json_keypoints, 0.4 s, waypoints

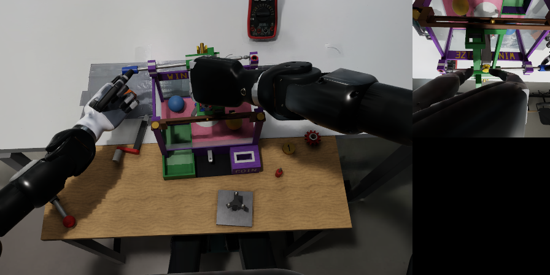R 532 -11 246, 59 4 -80, -8 100 0, 23, tips -6 89 168, -6 137 177, -16 97 119, -34 98 119, -51 98 109. L 607 155 193, 52 -74 43, 70 9 -71, 15, tips -14 99 168, -14 141 176, 1 103 122, 22 107 121, 38 110 118. Camera 149 -7 872, 40 1 -92, -3 -100 -3
{"right": {"points": [460.6, -16.4, 342.5, 533.3, -32.9, 246.0, 530.0, 10.4, 245.8], "thumb": [-5.7, 88.5, 168.2], "index": [-5.8, 136.8, 176.6], "middle": [-16.3, 96.5, 119.3], "ring": [-34.0, 97.6, 119.1], "little": [-50.8, 97.8, 108.7]}, "left": {"points": [544.5, 243.0, 141.2, 619.6, 156.2, 180.5, 594.9, 153.2, 205.3], "thumb": [-13.6, 98.6, 168.2], "index": [-14.4, 141.3, 175.7], "middle": [1.1, 103.1, 121.6], "ring": [21.8, 106.8, 120.8], "little": [37.6, 109.9, 117.7]}}

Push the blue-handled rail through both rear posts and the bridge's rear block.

{"right": {"points": [463.5, -18.3, 343.9, 535.7, -40.7, 247.4, 532.8, 9.2, 246.7], "thumb": [-5.7, 89.1, 168.0], "index": [-5.8, 136.2, 176.4], "middle": [-16.3, 96.6, 119.3], "ring": [-33.9, 97.6, 119.0]}, "left": {"points": [544.5, 243.0, 141.3, 614.3, 155.6, 185.9, 600.2, 153.8, 200.0], "thumb": [-13.6, 98.2, 168.3], "index": [-14.4, 141.4, 175.8], "middle": [1.1, 103.1, 121.5]}}
